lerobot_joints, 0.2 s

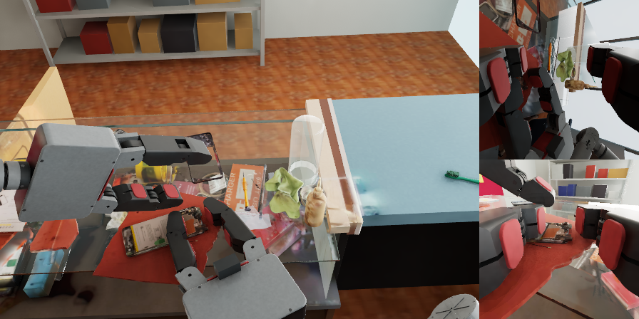R joints -55 100 145 91 -49 -99 -78, 509 96 15, 91 41 -9, 41 -91 -1, 58. L joints 27 81 -72 -103 -60 96 -76, 545 104 95, 44 -74 -51, 5 -55 84, 106. Camera -3 -2 676, 71 0 -71, -3 -100 -3
{"right_j1.pos": -55.0, "right_j2.pos": 100.2, "right_j3.pos": 145.3, "right_j4.pos": 91.0, "right_j5.pos": -48.7, "right_j6.pos": -98.9, "right_j7.pos": -78.0, "right_grip.pos": 55, "left_j1.pos": 27.0, "left_j2.pos": 81.4, "left_j3.pos": -72.2, "left_j4.pos": -102.7, "left_j5.pos": -60.2, "left_j6.pos": 96.0, "left_j7.pos": -75.8, "left_grip.pos": 100}

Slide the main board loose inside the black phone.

{"right_j1.pos": -55.2, "right_j2.pos": 100.9, "right_j3.pos": 145.4, "right_j4.pos": 90.3, "right_j5.pos": -48.5, "right_j6.pos": -98.8, "right_j7.pos": -78.0, "right_grip.pos": 63, "left_j1.pos": 26.4, "left_j2.pos": 81.3, "left_j3.pos": -72.3, "left_j4.pos": -101.8, "left_j5.pos": -60.6, "left_j6.pos": 96.0, "left_j7.pos": -75.0, "left_grip.pos": 100}
